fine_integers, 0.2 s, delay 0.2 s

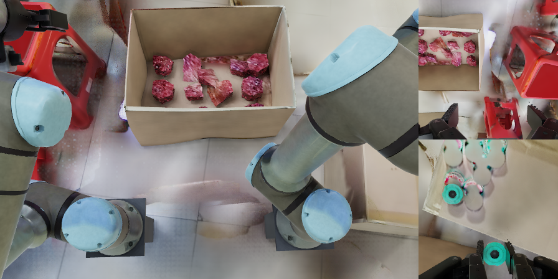R 404 -499 454, 0 0 -100, -98 -22 0, 30. L 368 322 814, 48 0 -88, 0 100 -1, 87. Camera -47 4 1377, 29 -1 -96, -4 -100 0
40389,-49888,45437,-24497,19660,17,2978,36802,32239,81428,-48,26440,-79,8750

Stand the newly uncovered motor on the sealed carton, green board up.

30859,-60738,42656,-24512,19676,49,0,36802,32239,81428,-48,26440,-79,8757
